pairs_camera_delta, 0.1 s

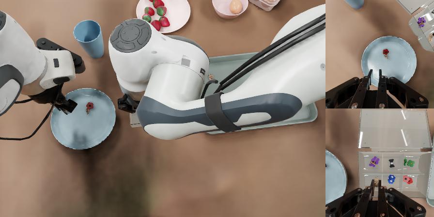R -50 9 758, 1 38 93, 99 -12 4, 13. L -269 -3 725, 1 36 93, 87 46 -19, 20. Camera 750, -1 -36 -93

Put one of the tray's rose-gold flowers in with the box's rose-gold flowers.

R: position x=-3 y=+0 z=+2 rotation rx=+0.7 ry=-0.1 rz=+0.2 grip=-13 | L: position x=+0 y=+0 z=+0 rotation rx=-0.1 ry=+0.0 rz=+0.0 grip=+1
